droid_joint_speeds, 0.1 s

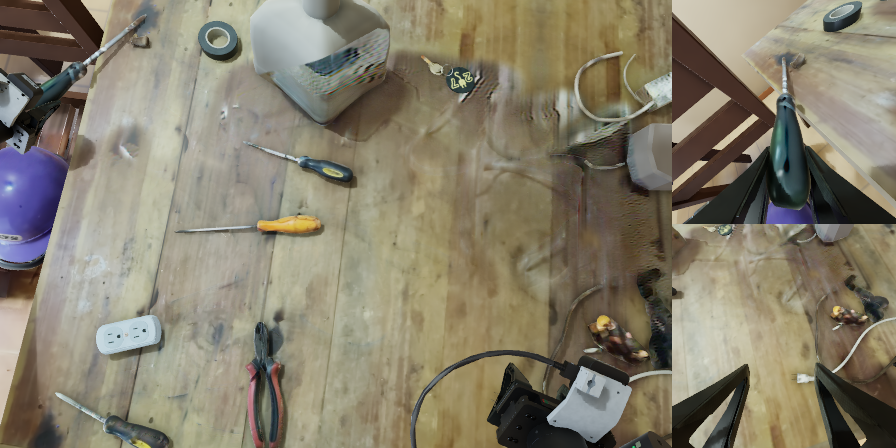R joints -37 87 68 -35 -13 -18, 337 -442 172, 58 -16 -80, -27 -96 0, 67. L joints 16 164 142 -16 30 46, 694 342 38, 80 -29 -53, -52 -78 -36, 36. Camera 385 -163 744, 21 -1 -98, 11 -99 4

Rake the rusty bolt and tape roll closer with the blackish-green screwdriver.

[0.00, 0.00, 0.00, 0.00, 0.00, 0.00, 0.31, -0.01, -0.03, 0.00, -0.24, 0.27, 0.36, 1.00]
